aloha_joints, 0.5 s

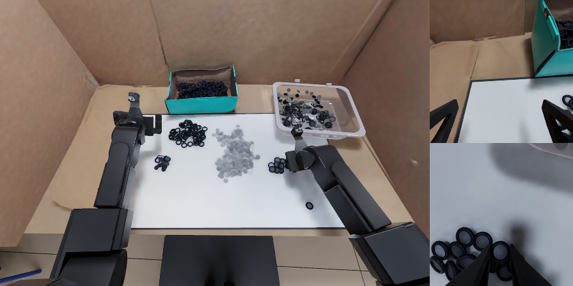R joints 0 23 16 -93 -22 -6 67, 475 -256 18, 33 5 -94, 17 -98 1, 22. L joints 7 -10 0 87 -1 1 -36, 614 282 105, 84 12 -52, 3 -98 -17, 99. Torso joints 32. Base. Camera 218 26 605, 50 -1 -87, -1 -100 0
[0.119, -0.166, -0.004, 1.513, -0.011, 0.013, -0.623, 0.99, 0.000, 0.409, 0.275, -1.619, -0.393, -0.098, 1.167, 0.22, 0.032, 0.000, 0.000, 0.000]

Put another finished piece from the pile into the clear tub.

[0.119, -0.166, -0.004, 1.513, -0.011, 0.013, -0.623, 1.00, 0.000, 0.411, 0.273, -1.628, -0.393, -0.099, 1.172, 0.17, 0.032, 0.000, 0.000, 0.001]
